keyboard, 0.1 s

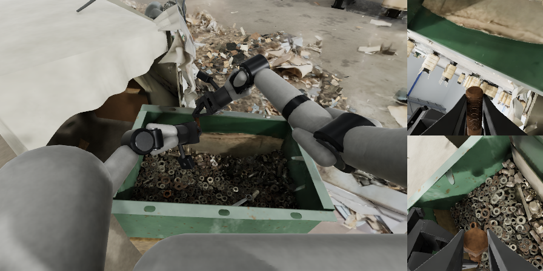R -25 446 530, -77 63 -3, 41 54 74, 24. L -24 487 488, 49 54 68, -86 43 28, 16. Base. Camera 786, 0 72 69, 100 1 0

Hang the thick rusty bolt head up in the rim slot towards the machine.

R> f1 x24 L> d1 r2 z35
